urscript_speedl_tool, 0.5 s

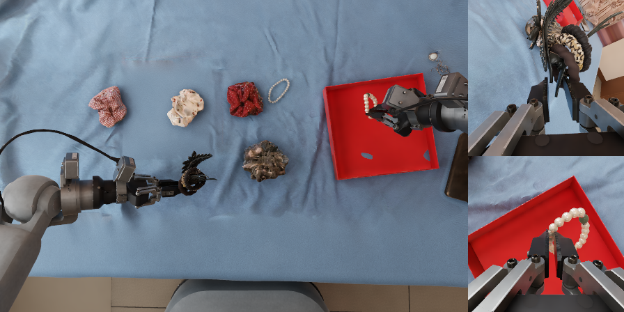R 274 736 135, -37 91 16, 41 0 91, 9. L -150 752 -31, 90 44 4, 41 -78 -47, 16. Camera 855, -4 100 5, 100 4 0

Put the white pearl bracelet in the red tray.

speedl(in_tool([-0.068, 0.024, 0.112, 0.00, -0.03, 0.01]), a=5) # right
rq_move(255) # right
speedl(in_tool([0.000, 0.000, 0.000, 0.00, 0.00, 0.00]), a=5) # left
rq_move(255) # left
